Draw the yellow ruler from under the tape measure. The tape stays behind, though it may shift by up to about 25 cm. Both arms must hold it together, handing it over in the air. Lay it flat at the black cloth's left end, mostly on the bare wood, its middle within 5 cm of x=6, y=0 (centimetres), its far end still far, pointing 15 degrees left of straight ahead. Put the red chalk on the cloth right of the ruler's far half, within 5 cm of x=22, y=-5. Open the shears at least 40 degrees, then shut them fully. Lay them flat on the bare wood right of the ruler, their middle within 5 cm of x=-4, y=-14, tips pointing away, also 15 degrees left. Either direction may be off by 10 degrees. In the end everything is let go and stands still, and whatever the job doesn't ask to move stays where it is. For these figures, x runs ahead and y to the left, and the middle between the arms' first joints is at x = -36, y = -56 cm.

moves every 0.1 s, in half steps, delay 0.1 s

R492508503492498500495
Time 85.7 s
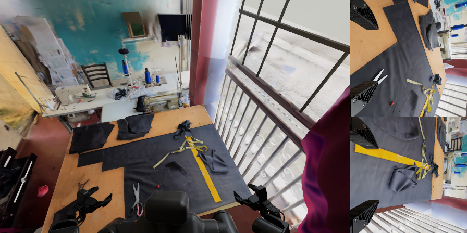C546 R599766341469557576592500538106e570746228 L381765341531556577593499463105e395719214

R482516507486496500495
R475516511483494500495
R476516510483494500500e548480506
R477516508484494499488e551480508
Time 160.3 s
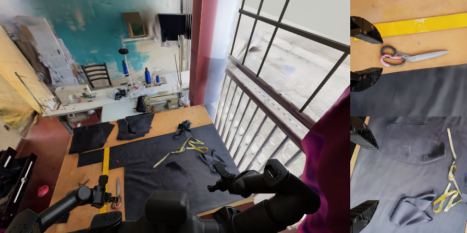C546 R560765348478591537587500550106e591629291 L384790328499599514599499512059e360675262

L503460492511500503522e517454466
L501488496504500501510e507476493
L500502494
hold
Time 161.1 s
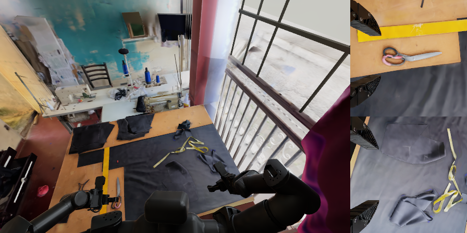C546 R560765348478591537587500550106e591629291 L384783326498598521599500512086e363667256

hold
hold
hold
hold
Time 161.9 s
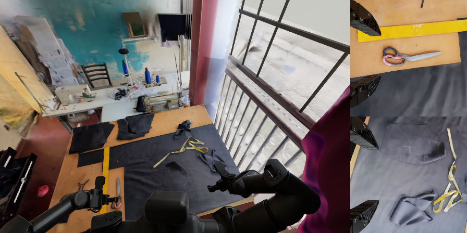C546 R560765348478591537587500550106e591629291 L384783326498598521599500512086e363667256

done
